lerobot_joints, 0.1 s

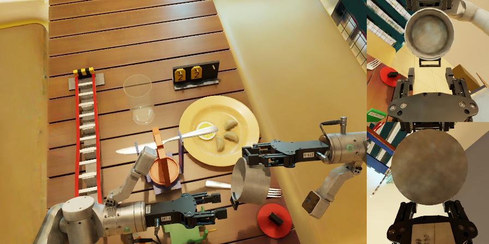R joints 82 78 -109 -111 -73 -13 -54, 324 -95 264, 9 100 0, -68 6 73, 39. L joints 5 31 15 -114 -53 50 -57, 261 -12 198, -5 -100 1, -70 4 72, 51. Camera 113 78 809, 49 -9 -87, -18 -98 0
{"right_j1.pos": 81.9, "right_j2.pos": 78.0, "right_j3.pos": -109.2, "right_j4.pos": -111.1, "right_j5.pos": -73.0, "right_j6.pos": -12.7, "right_j7.pos": -53.9, "right_grip.pos": 56, "left_j1.pos": 4.9, "left_j2.pos": 31.4, "left_j3.pos": 15.3, "left_j4.pos": -113.8, "left_j5.pos": -52.9, "left_j6.pos": 49.6, "left_j7.pos": -57.1, "left_grip.pos": 74}

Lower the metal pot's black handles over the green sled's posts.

{"right_j1.pos": 81.5, "right_j2.pos": 77.1, "right_j3.pos": -109.2, "right_j4.pos": -110.1, "right_j5.pos": -73.2, "right_j6.pos": -11.4, "right_j7.pos": -55.5, "right_grip.pos": 38, "left_j1.pos": 4.5, "left_j2.pos": 32.4, "left_j3.pos": 16.1, "left_j4.pos": -113.8, "left_j5.pos": -54.4, "left_j6.pos": 48.8, "left_j7.pos": -56.1, "left_grip.pos": 73}
